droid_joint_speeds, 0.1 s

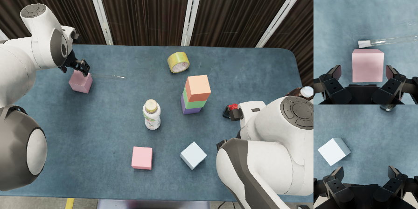R joints -1 -26 -5 -163 -3 137 -56, 344 -275 189, 0 0 -100, 15 -99 0, 85. L joints -3 35 10 -99 -8 134 -23, 664 325 97, 0 0 -100, -18 -98 0, 85. Camera 206 -26 869, 38 1 -92, 2 -100 0

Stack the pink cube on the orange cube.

[-0.02, -0.01, -0.03, 0.00, 0.00, 0.00, -0.05, 0.00, -0.04, 0.01, 0.04, 0.00, -0.03, 0.00, 0.02, 0.00]
